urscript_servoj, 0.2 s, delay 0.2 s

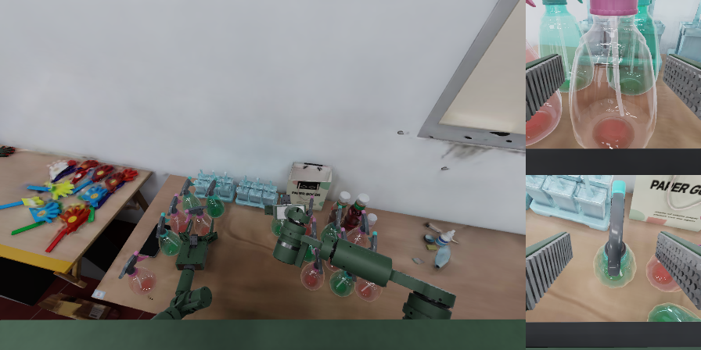R joints 132 -106 22 57 -2 -72 -112, 624 -78 194, 62 2 -78, 4 -100 0, 74. L joints -88 -116 91 -43 -8 -39 31, 632 256 88, 98 1 -19, 1 -100 0, 82. Torso joints 368. Base. Camera 111 0 926, 69 0 -73, 0 -100 0
servoj([2.3072, -1.8542, 0.3891, 0.9927, -0.0363, -1.2594, -1.9624]) # right
rq_move(33) # right
servoj([-1.5433, -2.0190, 1.5797, -0.7555, -0.1352, -0.6779, 0.5430]) # left
rq_move(10) # left
set_torso([0.368])
set_base([0.000, 0.000, 0.0000])

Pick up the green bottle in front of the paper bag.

servoj([2.3100, -1.9171, 0.3120, 0.6421, -0.0349, -0.9715, -1.8734]) # right
rq_move(28) # right
servoj([-1.1461, -1.9672, 1.7735, -1.2678, 0.0707, -0.4576, 0.3883]) # left
rq_move(0) # left
set_base([0.000, 0.000, -0.0002])
